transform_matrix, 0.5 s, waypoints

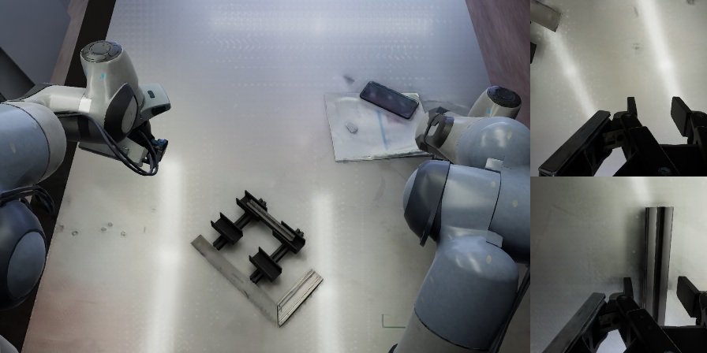R 614 -525 20, -1 0 -100, 28 96 0, 48. L 538 236 172, -1 0 -100, 25 97 -1, 40. Camera -59 -81 1105, 52 3 -85, 6 -100 0
right matrix: -0.960 0.280 -0.006 0.614 0.280 0.960 0.000 -0.525 0.005 -0.002 -1.000 0.020; gripper: 0.048
left matrix: -0.968 0.249 -0.008 0.538 0.249 0.968 -0.005 0.236 0.006 -0.007 -1.000 0.172; gripper: 0.040

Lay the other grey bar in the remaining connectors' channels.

right matrix: -0.960 0.280 -0.005 0.614 0.280 0.960 -0.001 -0.525 0.004 -0.002 -1.000 0.021; gripper: 0.000
left matrix: -0.969 0.248 -0.004 0.537 0.248 0.969 -0.005 0.236 0.003 -0.006 -1.000 0.173
